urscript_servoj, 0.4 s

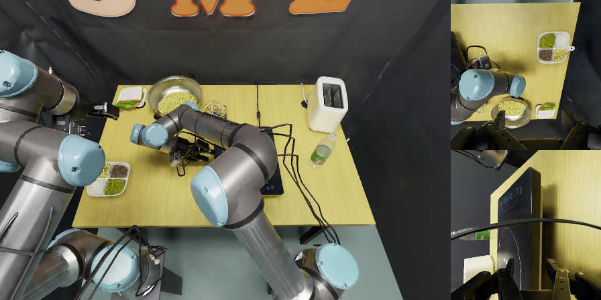R joints 133 -43 70 -69 -129 59, 442 65 85, 1 -85 -53, -3 53 -85, 55. L joints 71 -127 113 -102 -82 -16, 368 362 426, 47 0 -88, 2 100 1, 88. Camera -91 11 956, 54 -1 -84, -1 -100 1
servoj([2.3242, -0.7567, 1.2187, -1.2073, -2.2450, 1.0284]) # right
rq_move(94) # right
servoj([1.2423, -2.2175, 1.9668, -1.7865, -1.4261, -0.2709]) # left
rq_move(0) # left

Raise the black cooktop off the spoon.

servoj([2.2935, -0.7867, 1.3381, -1.3223, -2.2779, 0.9999]) # right
rq_move(107) # right
